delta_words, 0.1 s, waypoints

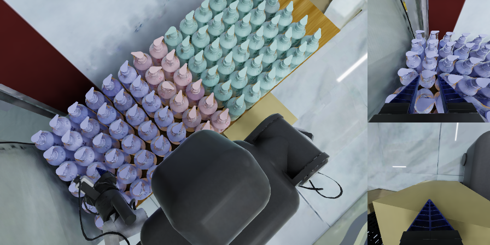R 482 1373 123, 34 94 5, -69 29 -67, 0. L -332 970 -24, -61 59 53, 66 0 75, 50. Camera 1230, 0 99 17, 100 0 0

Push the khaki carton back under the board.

R left 20 down 6 away 16 tipaway 1 tipleft 3 L right 0 open 1
